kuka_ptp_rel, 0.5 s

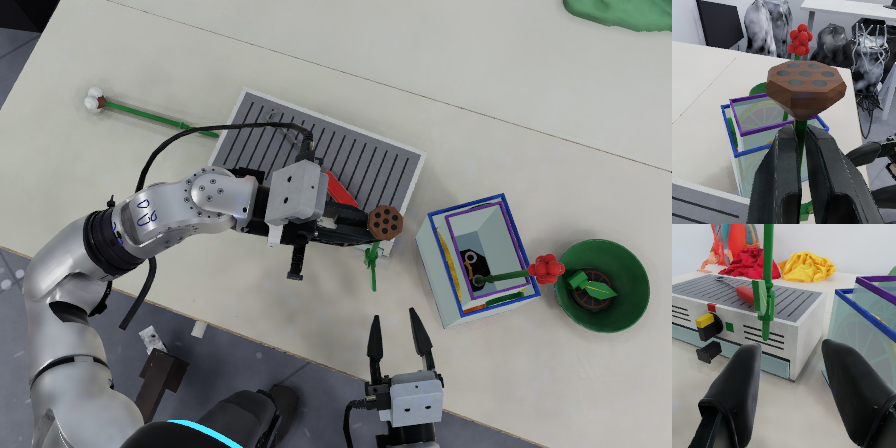R joints -26 -65 71 -39 32 -20 -44, 237 -51 124, 84 54 -1, 54 -84 0, 35. L joints -53 58 -22 -18 -67 37 -29, 295 6 218, 30 -94 -16, -95 -31 5, 6. Camera 135 -28 827, 24 11 -96, 44 -90 0

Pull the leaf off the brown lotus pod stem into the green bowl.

R: GRIP(36.3)
L: PTP_REL {A1 0.88, A2 -3.82, A3 -1.08, A4 -0.37, A5 2.98, A6 -4.07, A7 1.13}
L: GRIP(0.0)
